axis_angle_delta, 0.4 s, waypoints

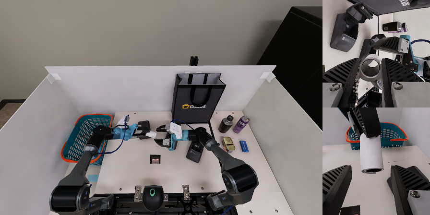R 301 17 366, 16 93 -33, 99 -16 3, 54. L 308 81 388, 31 -84 -45, -2 -48 88, 26. Camera -78 -1 1063, 64 -1 -76, -1 -100 0

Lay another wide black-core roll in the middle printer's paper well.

right position: 0.8 2.5 0.4; rotation: 0.03 -0.61 0.79 4.5; gripper: 5.3
left position: 0.0 0.0 -0.1; rotation: -0.01 0.93 -0.36 0.2; gripper: 0.0
